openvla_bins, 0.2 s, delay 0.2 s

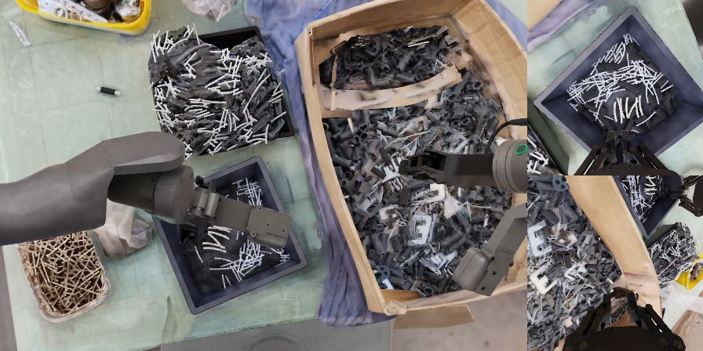R 186 -6 891, -56 0 83, -80 -26 -54, 19. L -75 57 986, 17 20 96, -27 95 -15, 8. Camera 1059, 0 -15 -99

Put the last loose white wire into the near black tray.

128 128 128 128 128 128 72 105 126 127 129 129 143 24
